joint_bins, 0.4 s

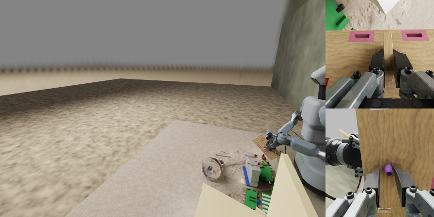R joints -60 40 -26 80 82 7 -59, 304 -60 362, 33 94 4, 58 -16 -80, 21. L joints 75 -71 -6 -115 -123 6 -57, 337 -35 334, 33 -62 -71, 75 -29 59, 10. Camera 602 1836 1219, 44 -86 -28, -89 -45 0

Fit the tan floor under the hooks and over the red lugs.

126 125 128 127 130 129 123 54 123 128 133 125 138 126 120 0
